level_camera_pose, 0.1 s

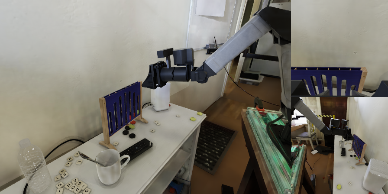R 6 234 662, -83 16 54, 55 -1 84, 44. Camera 504, 0 41 91, 100 0 0
R502559415417516554555499584044

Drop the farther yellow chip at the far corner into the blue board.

R513561418419526553555500584044
